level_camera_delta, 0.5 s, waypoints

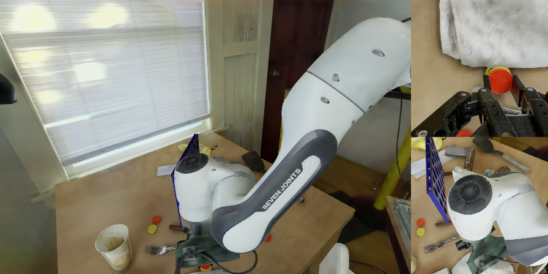R -40 578 337, 1 100 0, -99 1 -12, 30. Camera 601, -3 47 88, 100 7 0

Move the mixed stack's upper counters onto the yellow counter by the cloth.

R502502497500502501511
